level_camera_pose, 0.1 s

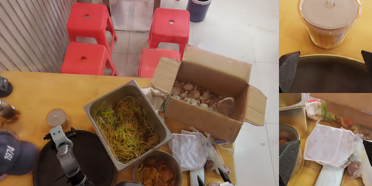R 276 923 94, -32 26 91, 95 5 31, 82. L -332 1027 284, -34 61 71, 89 -2 45, 82. Camera 1092, 1 91 42, 100 -1 0
R569731273468526591595505531082 L417757321466561571589498545082

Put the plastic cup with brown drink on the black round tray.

L417756323463560571589499546082
